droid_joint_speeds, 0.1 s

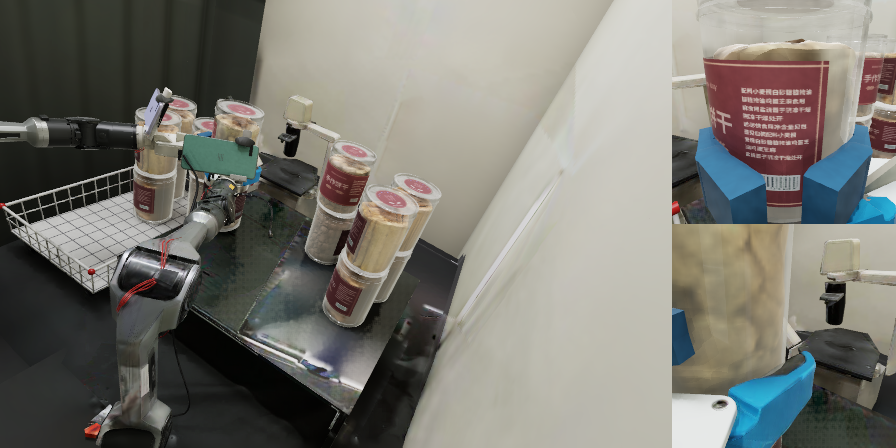R joints 24 92 -74 -26 -15 164, 526 -17 339, 84 53 -10, 53 -85 -2, 109. L joints -14 93 -83 75 -28 64, 509 -9 394, 72 -70 6, -70 -72 2, 109. Camera -252 -529 800, 84 21 -51, 39 -87 29

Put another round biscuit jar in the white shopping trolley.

[-0.01, 0.01, -0.01, -0.07, 0.00, 0.04, 0.29, -0.01, 0.02, 0.00, -0.06, -0.01, 0.07, 0.29]
